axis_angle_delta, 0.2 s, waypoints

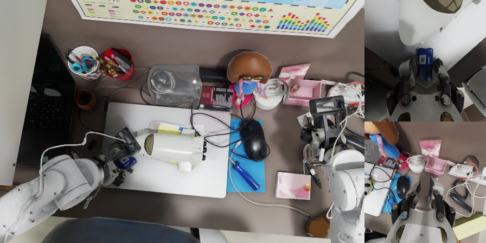R 449 -362 162, 74 18 -65, 24 -97 0, 22. L 305 116 40, 29 -33 -90, -75 -66 -1, 42. Camera 203 -59 1029, 23 2 -97, 9 -100 0

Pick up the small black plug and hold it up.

right position: 0.0 0.0 0.0; rotation: -0.46 0.51 -0.73 0.1; gripper: 2.2
left position: 0.0 0.2 1.8; rotation: 0.33 0.40 0.85 0.2; gripper: 4.4
